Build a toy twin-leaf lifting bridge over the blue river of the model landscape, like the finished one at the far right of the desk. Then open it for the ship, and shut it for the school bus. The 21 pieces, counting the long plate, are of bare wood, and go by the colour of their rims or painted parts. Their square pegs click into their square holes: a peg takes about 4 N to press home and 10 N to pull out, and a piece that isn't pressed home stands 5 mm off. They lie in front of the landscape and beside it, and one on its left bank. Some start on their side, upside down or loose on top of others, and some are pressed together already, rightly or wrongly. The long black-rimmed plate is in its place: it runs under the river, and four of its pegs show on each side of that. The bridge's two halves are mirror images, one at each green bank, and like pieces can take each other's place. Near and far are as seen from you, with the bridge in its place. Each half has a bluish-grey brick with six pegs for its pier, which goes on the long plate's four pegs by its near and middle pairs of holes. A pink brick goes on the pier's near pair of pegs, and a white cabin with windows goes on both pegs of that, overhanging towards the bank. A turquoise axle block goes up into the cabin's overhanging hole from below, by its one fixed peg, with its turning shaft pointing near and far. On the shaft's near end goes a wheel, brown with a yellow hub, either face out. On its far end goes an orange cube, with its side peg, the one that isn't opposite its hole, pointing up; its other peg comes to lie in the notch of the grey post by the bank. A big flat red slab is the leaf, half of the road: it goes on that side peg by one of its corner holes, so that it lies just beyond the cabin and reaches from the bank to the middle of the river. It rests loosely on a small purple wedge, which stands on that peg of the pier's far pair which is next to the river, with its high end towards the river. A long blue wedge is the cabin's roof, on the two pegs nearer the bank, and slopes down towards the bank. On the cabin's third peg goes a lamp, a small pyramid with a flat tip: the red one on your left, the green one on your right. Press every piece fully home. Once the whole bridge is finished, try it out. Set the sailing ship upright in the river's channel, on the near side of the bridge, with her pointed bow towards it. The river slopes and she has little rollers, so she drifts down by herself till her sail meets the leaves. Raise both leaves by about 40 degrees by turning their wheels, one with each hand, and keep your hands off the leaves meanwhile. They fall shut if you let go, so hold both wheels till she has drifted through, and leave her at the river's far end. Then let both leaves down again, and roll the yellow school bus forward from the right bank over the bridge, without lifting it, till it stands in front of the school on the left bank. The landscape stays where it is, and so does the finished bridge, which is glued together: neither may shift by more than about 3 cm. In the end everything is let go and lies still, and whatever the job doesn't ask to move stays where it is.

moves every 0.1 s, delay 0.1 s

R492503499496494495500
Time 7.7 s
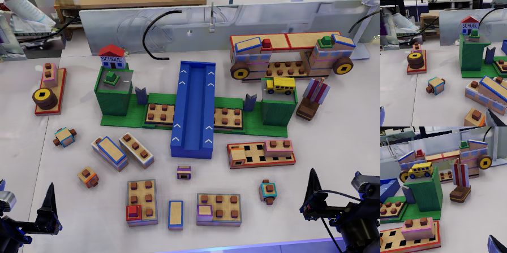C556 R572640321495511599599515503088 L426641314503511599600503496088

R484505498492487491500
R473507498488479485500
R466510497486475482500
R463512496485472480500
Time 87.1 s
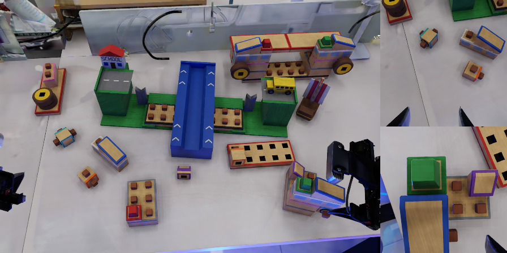C556 R573647316453587512524500597086 L421635316517571568597499476042

R482456519498493487500
R475464525496493483500
R470480532496493480500
R470492535496494478500
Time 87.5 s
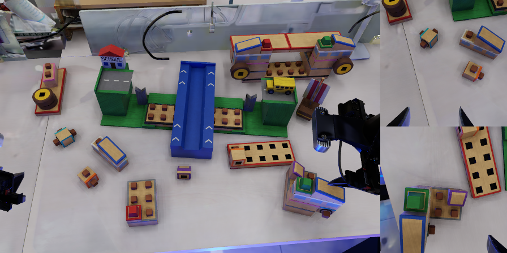C556 R565633325467594507511496599087 L421635316517571568597499476042

R471510536496494477500
R473522536498493477500
R476535534498493479500
R477542532499494481500
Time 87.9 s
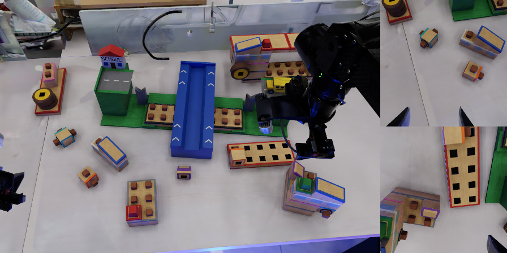C556 R550639340498600500497500600087 L421635316517571568597499476042

R482547528501495484500
R485548524502496487500
R492540518502498492500
R498534511501499495500
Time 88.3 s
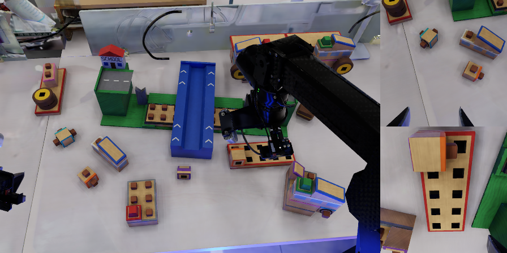C556 R544656347514599500491501600087 L421635316517571568597499476042

R501517506
R500506504
R500501502
hold
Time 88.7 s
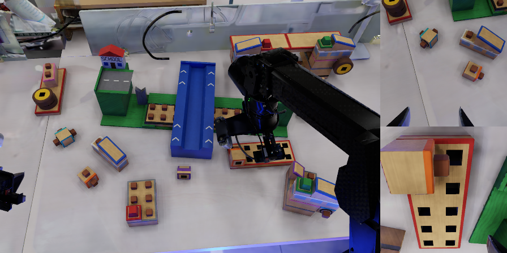C556 R544662349517599501490501600087 L421635316517571568597499476042

hold
R503511502
R505522503501500499500
R505527503
R505527504
R504522503
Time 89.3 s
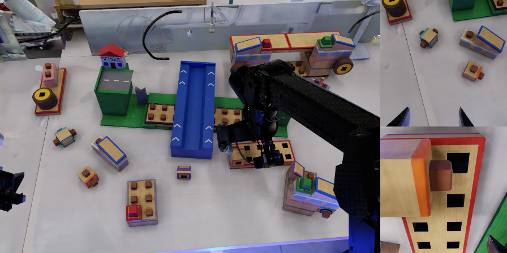C556 R545670349518598501491501600087 L421635316517571568597499476042

R503517503
R502509502
R501504502
hold
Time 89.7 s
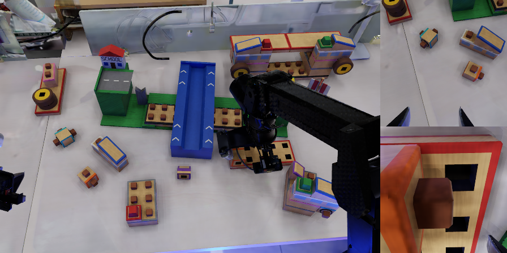C556 R546675350517598501491500600087 L421635316517571568597499476042

hold
R501501501500500500460
R501501501500500500460
R501500500501499500460
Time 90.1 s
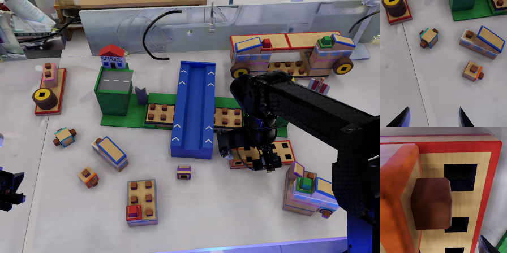C556 R546676350517598501491500600063 L421635316517571568597499476042

R500500500501499500460
R500500501500500500460
R500500501500500500460
hold
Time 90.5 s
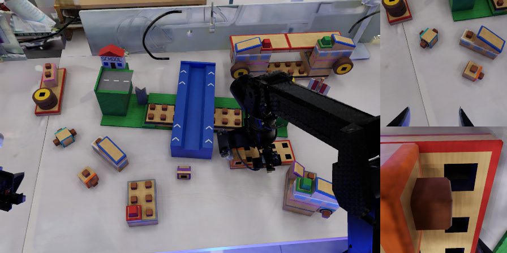C556 R546676350517598501491500600063 L421635316517571568597499476042

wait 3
R500490500 L500500500500500500491
R500481500 L500500500500500500491
R499466498501499500490 L500500500500500500494
R499454495
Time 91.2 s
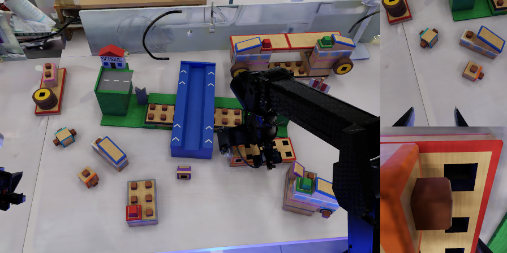C556 R546671350517598502491499600063 L421635316517571568597499476034

R497445494503498500490
R496443492503497500490
R495443491504496500490 L513500500493497498500
R495444491504496500490 L525500500487494496500
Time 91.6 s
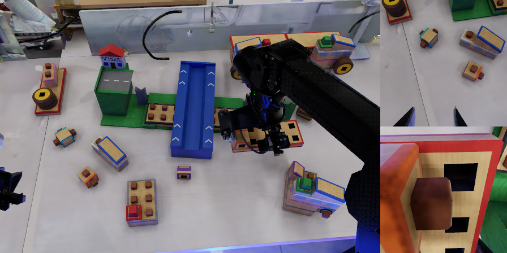C556 R544650350516598509487493599063 L423635316518573566597498476034

R490449488508493501490 L534499498479489493500
R486454485512490502490 L538500497475486491500
R479465484518487503490 L542501496472484491500
R476474485522485504490 L544501496471484491500
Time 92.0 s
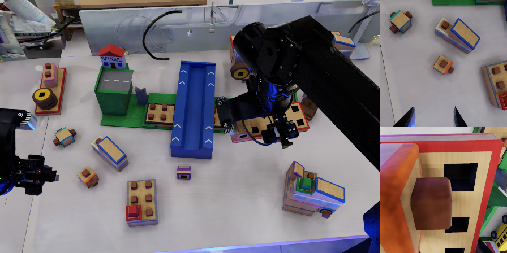C556 R540633344512596525476479595063 L439634317521587545598482490034

R472486487525484504490 L544500495470484491500
R470492489527483505490 L545499495470484491500
R469499490527483506490 L547499494470484490500
R468501491528483506490 L548498493470485490500
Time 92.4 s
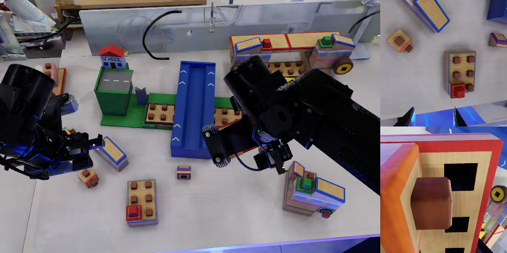C556 R531631337500587549460455580063 L455634318527594519595471512034

R468505491528484507490 L548497492470486490500
R468508491528484507490 L548496492470486490500
R471510493525486507490 L548496492470486491500
R473511494523487507490 L548495493469487491500
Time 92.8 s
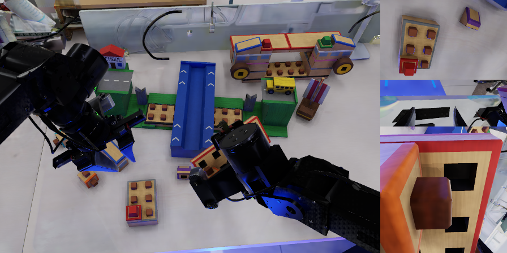C556 R520640329479566573446430548063 L478633319542590488584467543034

R479509497519491506490 L546495493471488491500
R483506499515493506490 L543496492472489492500
R489498502510497505490 L534500490480492494500
R493493503506499504490 L525505489487495497500
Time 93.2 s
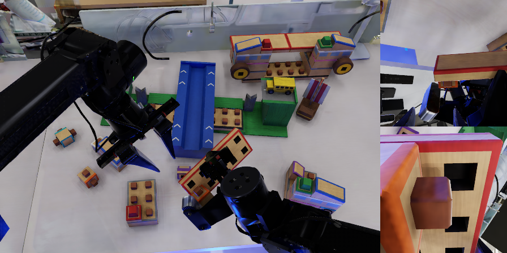C556 R515646327469553579445422531063 L493633319554578469575473561034

R496491503503500503490 L512503493493497499500
R497494502502500503490 L504501495496498500500
R498495501 L500499496
R498494501 L499499497
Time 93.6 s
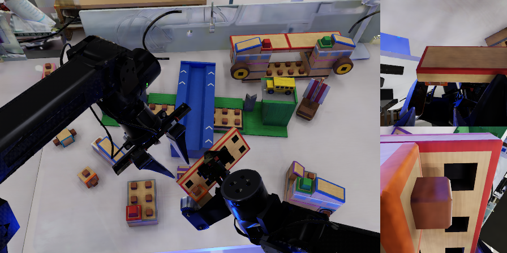C556 R514645327468550580446421528063 L498635317556575465572476565034

R498495501 L499498497
R498497501 L499498497
R499498501 L499498497
L499498498
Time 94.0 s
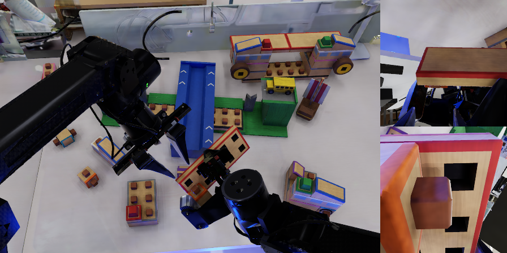C556 R514644328467549581447420527063 L498635317557575465572476565034

L499499498
hold
hold
hold
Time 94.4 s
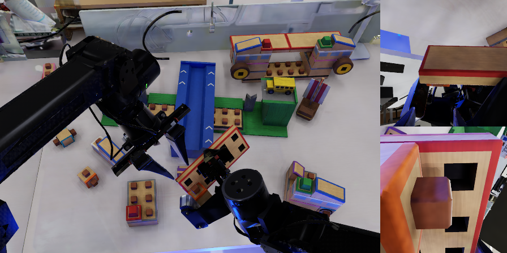C556 R514644328467549581448419527063 L498634317557574465572477566034

hold
L506508497
L512515493501499500500
L516519492
L517519493
L514516496
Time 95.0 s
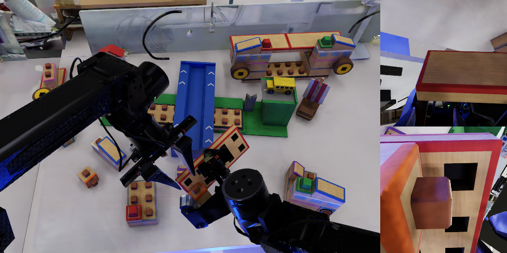C556 R514644328467549581448419527063 L502641313557574464571477566034

L511512497
L506506500
L502503501
L500501502
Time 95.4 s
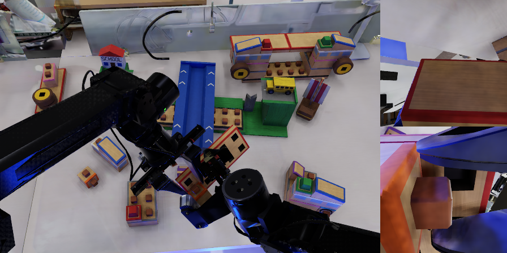C556 R514644328467549581448419527063 L505644312557574465571477567034

hold
hold
L500501501502500500466
L500501501502500500466
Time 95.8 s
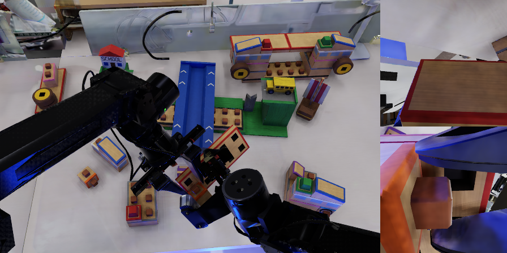C556 R514644328467549581448419527063 L505644312557574465571476566019

L500501501501500500481
L500501500501500500488
L500501500501500500488
L500501500500500501488
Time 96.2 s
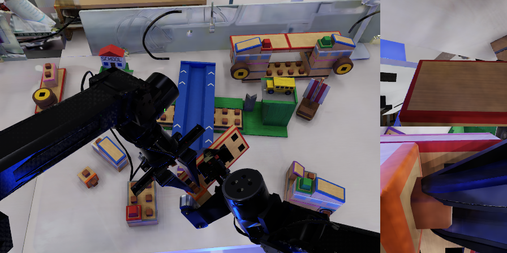C556 R514644328467549581448419527063 L505644312557574466571476566013

hold
hold
hold
hold
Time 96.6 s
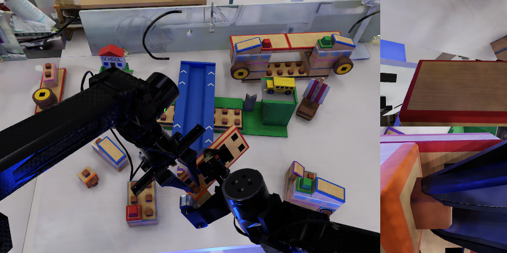C556 R514644328467549581448419527063 L505644312557575466571476566013

R500501499500500499520
R500502499500500499520
R501502499500500499515
R501502499 L501498500
